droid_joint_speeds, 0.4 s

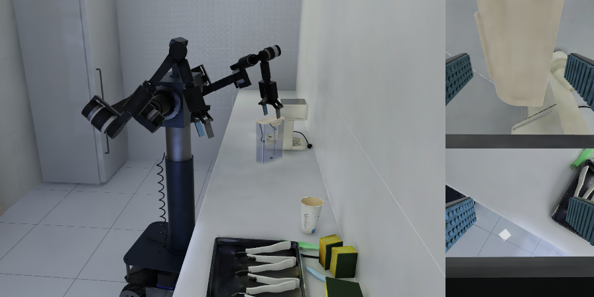R joints 52 -1 -109 101 123 -20, 354 -493 348, 31 -2 -95, 62 -75 22, 84. L joints -25 81 -56 86 -110 -100, 529 200 256, 15 20 -97, -81 59 0, 84. Torso joints 187. Base. Camera 781 -1947 852, -23 91 -34, 97 24 0

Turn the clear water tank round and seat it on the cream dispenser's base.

[0.00, 0.00, 0.00, 0.00, 0.00, 0.00, 0.00, 0.05, -0.05, -0.10, 0.04, 0.05, -0.05, 0.00, 0.000, 0.000, 0.000, 0.000]
